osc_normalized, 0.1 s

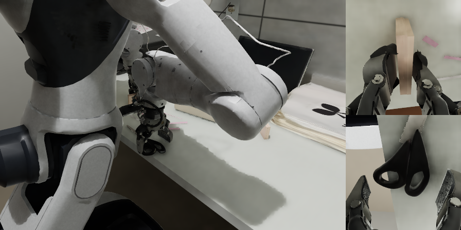R 114 -112 12, -5 3 -100, 100 -1 -5, 94. L 273 178 32, 9 -2 -100, -27 -96 -1, 16. Camera -298 -645 492, 60 64 -48, 73 -68 0

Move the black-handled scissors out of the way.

[0.007, 0.000, -0.012, -0.001, -0.004, 0.004, -0.55, 0.000, 0.000, 0.000, 0.000, 0.000, 0.000, 0.85]
